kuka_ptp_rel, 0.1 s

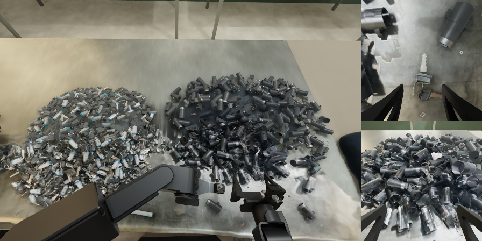R joints 5 4 -1 -105 -5 -1 32, 437 -226 97, 93 0 -38, -1 -100 0, 99. L joints 54 -10 -78 69 48 -40 -69, 412 -37 35, -3 -18 -98, -99 13 1, 55. Camera 361 13 646, 46 -3 -89, -1 -100 2

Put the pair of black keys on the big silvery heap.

L: PTP_REL {A1 -0.03, A2 -0.05, A3 0.06, A4 0.13, A5 0.05, A6 0.09, A7 -0.06}
L: GRIP(55.1)
